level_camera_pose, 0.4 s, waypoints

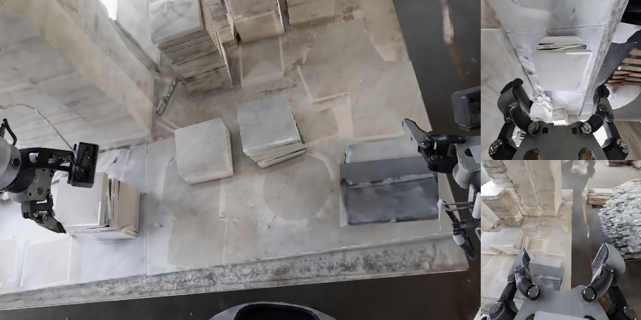R 155 490 245, -17 27 95, 99 1 17, 120. L -482 564 193, 0 100 0, 4 0 -100, 120. Camera 732, -24 90 37, 97 26 0
R539623311483527595599501517120 L379641298500600500504500400120

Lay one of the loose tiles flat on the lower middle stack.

L379653298500600500501500400120
